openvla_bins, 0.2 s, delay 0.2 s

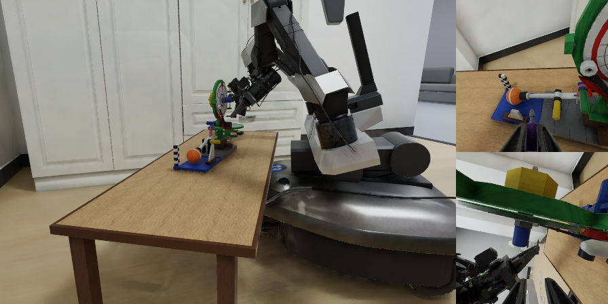R 47 -187 1159, -20 33 -92, -21 90 37, 20. L 21 -132 1015, -72 69 11, 5 -11 99, 11. Camera 600, 0 -97 -25

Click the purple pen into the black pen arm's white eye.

128 128 128 128 128 128 53 127 123 137 127 142 130 0
